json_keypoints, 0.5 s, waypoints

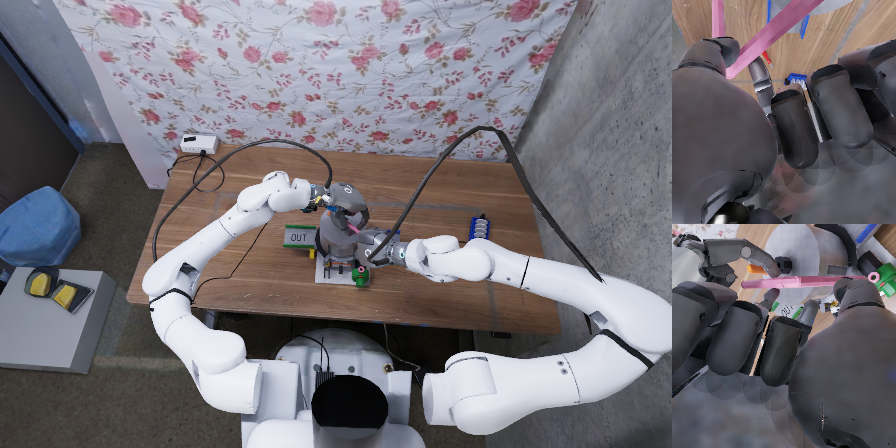R 386 -82 329, 68 -21 -70, -24 -97 6, 22, tips -57 -147 228, -55 -177 229, -21 -142 134, -1 -145 130, 17 -145 120. L 461 -28 301, -9 -8 -99, 70 -71 -1, 10, tips -72 157 213, -72 177 214, -35 150 115, -15 151 116, 7 157 113. Camera -93 26 1264, 51 0 -86, 5 -100 2
{"right": {"points": [305.0, -56.5, 413.4, 391.4, -61.7, 327.6, 381.3, -102.2, 330.1], "thumb": [-56.8, -147.4, 227.8], "index": [-54.9, -177.0, 229.2], "middle": [-20.6, -141.8, 133.6], "ring": [-0.8, -144.8, 130.1], "little": [17.3, -145.5, 119.6]}, "left": {"points": [472.3, -19.0, 420.2, 471.6, -38.9, 300.9, 450.4, -17.4, 301.3], "thumb": [-71.6, 156.8, 212.6], "index": [-72.1, 176.9, 213.6], "middle": [-35.4, 149.6, 114.9], "ring": [-15.4, 151.2, 115.5], "little": [7.4, 157.2, 113.1]}}

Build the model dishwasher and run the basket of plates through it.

{"right": {"points": [332.5, -81.1, 425.4, 394.8, -79.3, 320.4, 375.1, -119.9, 317.7], "thumb": [-56.5, -147.9, 227.6], "index": [-54.7, -176.4, 229.0], "ring": [-0.9, -144.9, 130.0]}, "left": {"points": [466.5, -45.9, 382.2, 470.4, -52.3, 262.0, 459.5, -35.6, 262.4], "thumb": [-71.6, 156.7, 212.6]}}
